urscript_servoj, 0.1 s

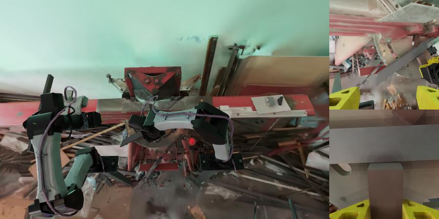R joints 71 109 72 -48 7 45, 131 25 35, 14 5 -99, 44 -90 2, 24. L joints 11 42 61 -85 27 1, 137 260 234, 44 -38 -81, -3 -91 41, 51. Camera -183 -44 919, 47 1 -88, -2 -100 -2
servoj([1.2470, 1.9040, 1.2610, -0.8372, 0.1153, 0.7816]) # right
rq_move(191) # right
servoj([0.1942, 0.7353, 1.0628, -1.4847, 0.4789, 0.0242]) # left
rq_move(117) # left

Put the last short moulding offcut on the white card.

servoj([1.2467, 1.8519, 1.2943, -0.9097, 0.1156, 0.7819]) # right
rq_move(255) # right
servoj([0.1609, 0.7049, 1.0771, -1.4879, 0.5132, -0.0152]) # left
rq_move(115) # left
